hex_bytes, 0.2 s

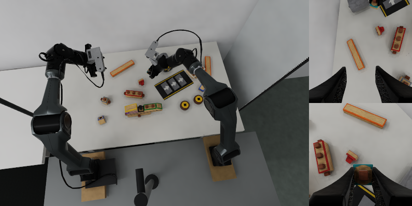R -32 787 498, -51 84 19, 43 6 90, 30. L -261 677 473, 43 82 38, 19 33 -93, 49. Camera 908, -2 93 37, 100 2 0

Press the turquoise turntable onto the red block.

84072F88487481B75FFFF8008008008008008007A0
